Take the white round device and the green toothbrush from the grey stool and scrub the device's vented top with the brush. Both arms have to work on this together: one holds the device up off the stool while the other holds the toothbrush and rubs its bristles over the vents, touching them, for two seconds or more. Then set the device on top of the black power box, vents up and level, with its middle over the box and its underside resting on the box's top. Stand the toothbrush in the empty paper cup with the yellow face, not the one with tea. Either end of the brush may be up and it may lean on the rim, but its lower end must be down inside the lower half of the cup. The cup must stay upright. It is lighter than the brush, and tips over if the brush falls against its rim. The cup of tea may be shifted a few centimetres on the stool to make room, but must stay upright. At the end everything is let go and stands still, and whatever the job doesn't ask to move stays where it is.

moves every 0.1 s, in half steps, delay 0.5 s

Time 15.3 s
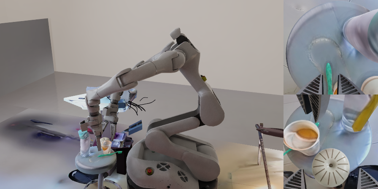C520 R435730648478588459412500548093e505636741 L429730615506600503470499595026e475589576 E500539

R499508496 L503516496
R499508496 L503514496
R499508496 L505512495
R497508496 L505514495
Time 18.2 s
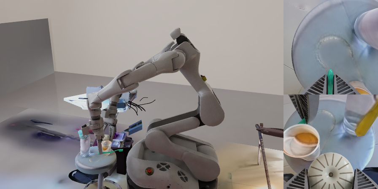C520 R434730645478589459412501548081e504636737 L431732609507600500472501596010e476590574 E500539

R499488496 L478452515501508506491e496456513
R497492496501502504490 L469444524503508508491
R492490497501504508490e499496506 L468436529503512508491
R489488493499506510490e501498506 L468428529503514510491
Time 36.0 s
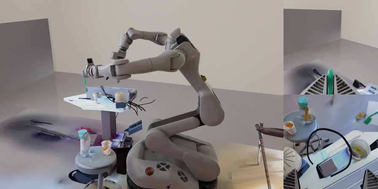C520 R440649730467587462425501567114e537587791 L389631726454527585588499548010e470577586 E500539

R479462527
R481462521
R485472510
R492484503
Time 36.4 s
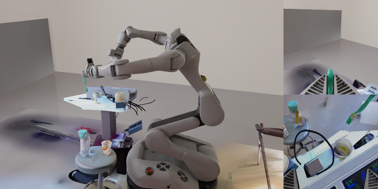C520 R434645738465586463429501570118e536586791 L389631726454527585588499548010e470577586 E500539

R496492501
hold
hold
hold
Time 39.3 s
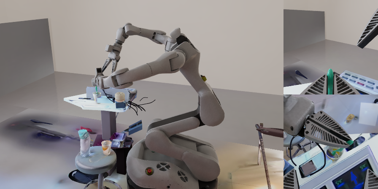C520 R430638743464586463429500570118e534584790 L409649736467524591594500534010e470592589 E500539

L503516508494500497491
L501512508494500497491
L499508508494500497491
L499508508494500497491
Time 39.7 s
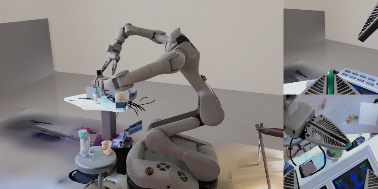C520 R430638743464586463429500570118e534584790 L409652736467524591594500534010e470594589 E500539

L501506508
L501504506
L499504504496500497491
L498504502
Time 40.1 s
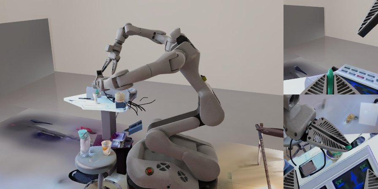C520 R430638743464586463429500570118e534584790 L409655737468527591594500534010e470594590 E500539

hold
hold
L502500502
L502500502
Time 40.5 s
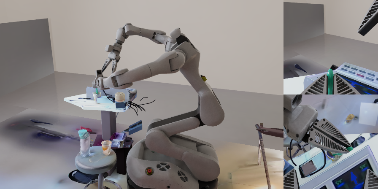C520 R430638743464586463429500570118e534584790 L409656738468530590594500533010e469593592 E500539

hold
hold
hold
hold
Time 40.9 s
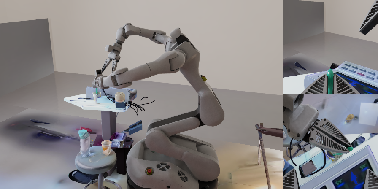C520 R430638743464586463429500570118e534584790 L408656738468531590594499533010e469592592 E500539

L502500500500500500521
L502500500500500500521
L500500500500500500518
hold
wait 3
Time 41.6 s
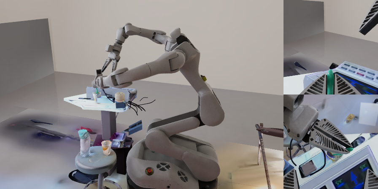C520 R430638743464586463429500570118e534584790 L409656739469531590594499533019e469592592 E500539

L499496496
L501492492
L504480483
L507472477
L506462471
L506454469
L506440469
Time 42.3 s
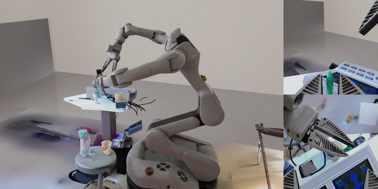C520 R430638743464586463429500570118e534584790 L409656738469531590594499533029e469591592 E500539

L506430469
L504426471e518476455
L504428471e520480457
L507458477
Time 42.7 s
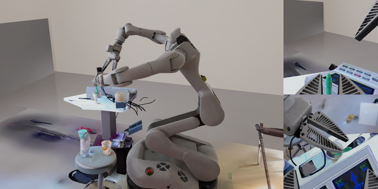C520 R430638743464586463429500570118e534584790 L411650734469532590594499533029e470587586 E500539

L506474483
L501482492
L499492496
hold
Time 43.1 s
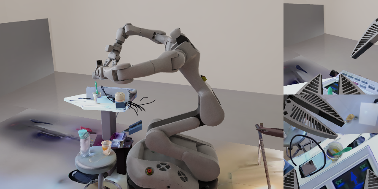C520 R430638743464586463429500570118e534584790 L412635729469531590594499533029e473581579 E500539

hold
hold
hold
hold
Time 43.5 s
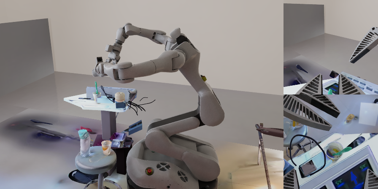C520 R430638743464586463429500570118e534584790 L413631726469532590594499533029e475579575 E500539

hold
hold
hold
hold
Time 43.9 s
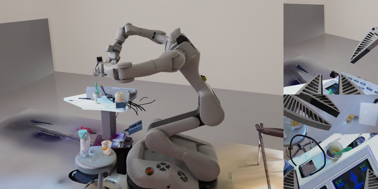C520 R430638743464586463429500570118e534584790 L413631726469532590594499533029e475579575 E500539

hold
hold
hold
hold
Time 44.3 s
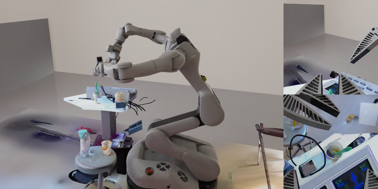C520 R430638743464586463429500570118e534584790 L413631726469531590594499533029e475579575 E500539

hold
hold
hold
hold
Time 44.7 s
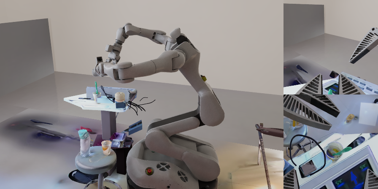C520 R430638743464586463429500570118e534584790 L413631726469531590594499533029e475579575 E500539

done
